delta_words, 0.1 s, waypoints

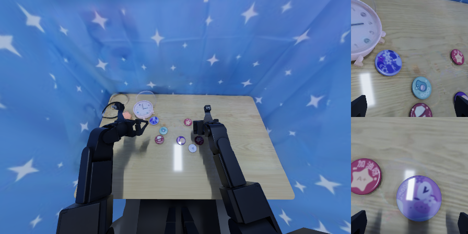R 152 552 271, -7 82 57, 100 1 10, 82. L -166 473 242, 48 61 63, 87 -42 -26, 80. Base. Camera 612, 1 87 50, 100 -1 0

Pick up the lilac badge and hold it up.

R right 1 down 8 away 5 tipaway 0 open 1 L right 9 away 1 tipaway 3 cw 1 tipright 3 open 1 B500500500
